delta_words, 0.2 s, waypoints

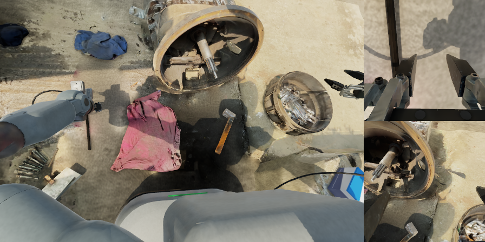R 635 478 307, -34 59 73, 91 0 42, 101. L -206 968 276, 4 97 24, 99 -8 14, 37. Camera 1028, 21 95 23, 98 -22 0

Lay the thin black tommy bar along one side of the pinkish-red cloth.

L left 46 up 2 near 10 tipnear 1 ccw 1 open 1
